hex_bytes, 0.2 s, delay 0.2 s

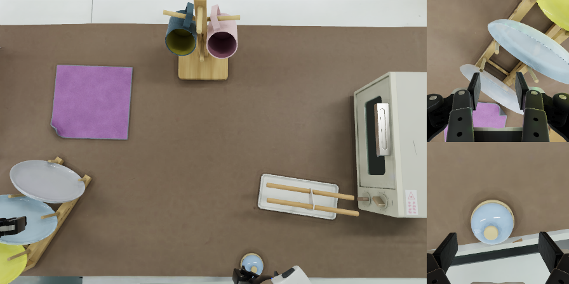R 131 804 -263, 0 100 2, 98 1 -18, 87. L -439 638 -104, 0 100 1, -100 0 -10, 42. Camera 875, 1 99 12, 100 -1 0

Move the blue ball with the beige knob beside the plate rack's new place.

80080080080080080000580080080080080080084A
